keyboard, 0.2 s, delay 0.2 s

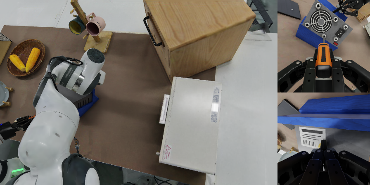R -482 807 369, -63 77 0, 45 36 -82, 0. L -650 771 204, 63 53 56, 77 -50 -39, 25. Camera 924, -17 92 35, 98 18 0

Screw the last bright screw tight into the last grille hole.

L> i11 e10 j10 x25
